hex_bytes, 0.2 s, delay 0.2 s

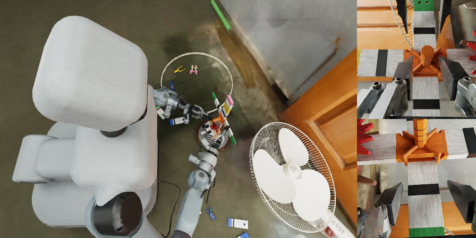R 240 977 345, 51 0 86, 0 -100 -1, 57. L 173 977 403, 91 0 -42, 0 100 0, 31. Camera 1290, 0 93 38, 100 0 0

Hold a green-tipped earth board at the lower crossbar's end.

7FE7F879E8008008006C78007FF78D800800800AF0
